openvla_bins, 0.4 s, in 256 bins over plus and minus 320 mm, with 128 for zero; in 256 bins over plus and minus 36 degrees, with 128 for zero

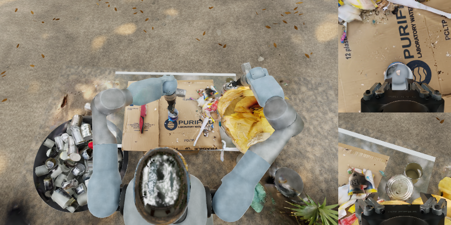R 404 -175 1289, -12 2 99, 95 -29 12, 90. L 25 -9 1279, 10 45 89, -19 88 -43, 29. Camera 1692, -2 -44 -90

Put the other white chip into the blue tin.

128 128 128 128 128 128 222 128 126 124 129 127 128 80
